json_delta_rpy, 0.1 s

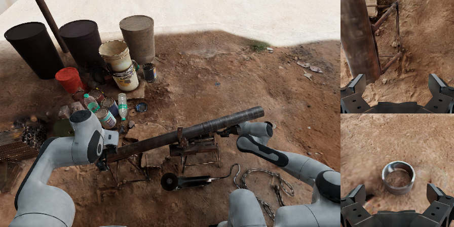R 606 -389 61, 55 53 -64, 69 -72 0, 85. L 335 274 306, 0 2 -100, -100 0 0, 85. Camera -70 -4 1098, 63 -4 -77, -10 -100 -3

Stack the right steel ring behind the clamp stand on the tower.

{"right": {"position": {"x": 1.8, "y": 2.1, "z": 0.2}, "grip": 0.99}}
